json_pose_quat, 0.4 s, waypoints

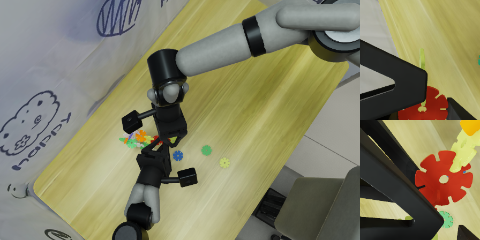R 395 22 176, -30 41 -86, 65 -57 -50, 47. L 405 44 168, 22 -85 -48, -38 38 -84, 31. Camera 330 91 875, 10 -17 -98, -86 -52 0
{"right": {"position": [0.395, 0.022, 0.176], "rotation": [0.258, -0.883, -0.387, 0.058], "gripper": 0.047}, "left": {"position": [0.405, 0.044, 0.168], "rotation": [0.008, 0.224, -0.831, 0.509], "gripper": 0.031}}

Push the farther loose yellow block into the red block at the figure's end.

{"right": {"position": [0.381, 0.008, 0.186], "rotation": [0.263, -0.879, -0.394, 0.064], "gripper": 0.048}, "left": {"position": [0.406, 0.045, 0.167], "rotation": [0.007, 0.233, -0.832, 0.504], "gripper": 0.000}}
